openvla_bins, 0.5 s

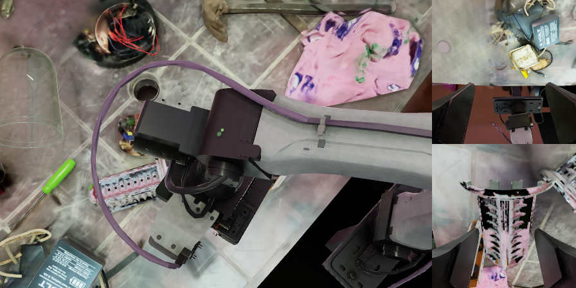R 8 59 685, -13 45 88, -85 -51 13, 71. L -277 221 410, -31 -7 95, 72 -67 18, 87. Camera 764, 0 -26 -96

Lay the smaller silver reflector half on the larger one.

98 123 118 134 142 149 87 128 128 128 128 128 128 255
